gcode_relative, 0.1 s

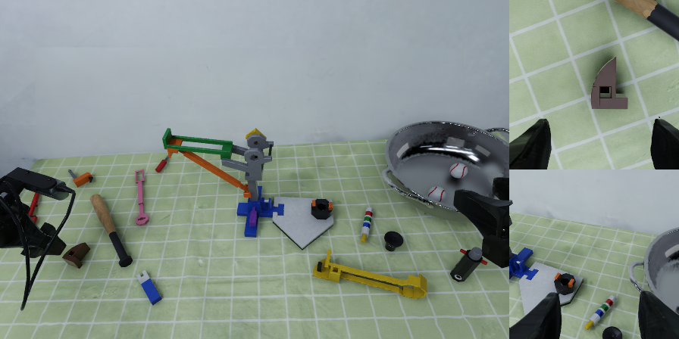R 234 -221 273, 87 27 -40, 29 -96 0, 42. L 318 410 93, 26 -8 -96, -36 -93 -2, 56. Camera 13 14 547, 71 4 -70, 0 -100 -7

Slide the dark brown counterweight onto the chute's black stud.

T1 G91 G1 X0.0 Y0.0 Z0.0 A0.0 B0.0 C0.0 S42.4
T2 G91 G1 X0.8 Y-1.7 Z-8.7 A0.0 B0.2 C0.0 S52.6
